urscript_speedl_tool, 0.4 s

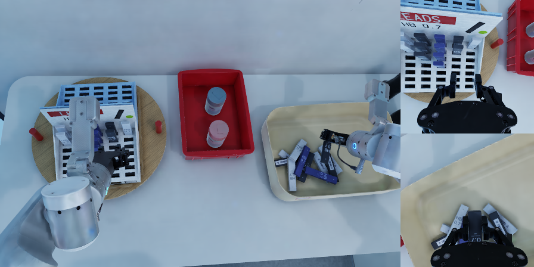R 399 756 291, 1 90 43, 96 11 -26, 19. L -121 669 211, 2 80 60, 99 -10 11, 27. Camera 868, 9 93 36, 100 -10 0

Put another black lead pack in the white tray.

speedl(in_tool([-0.014, -0.066, -0.089, 0.48, 0.20, 0.45]), a=5) # right
rq_move(234) # right
speedl(in_tool([-0.058, 0.109, -0.039, -0.35, 0.21, -0.34]), a=5) # left
rq_move(126) # left
